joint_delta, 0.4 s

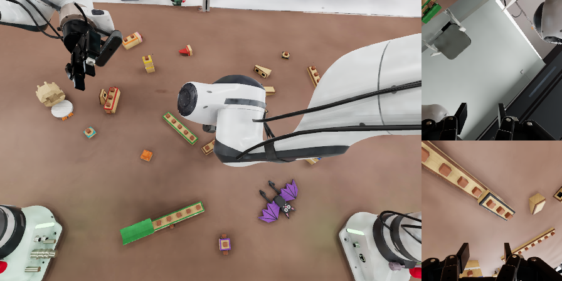R joints 61 24 -1 -115 -33 108 1, 354 -169 120, 27 -60 -75, 92 -6 39, 53. L joints 6 36 -21 -97 -40 50 1, 334 288 332, -94 -34 9, 31 -69 66, 46. Camera 5 1 790, 37 -2 -93, 2 -100 3

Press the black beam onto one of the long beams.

R469443463449623601767501 L500500500500500500500501
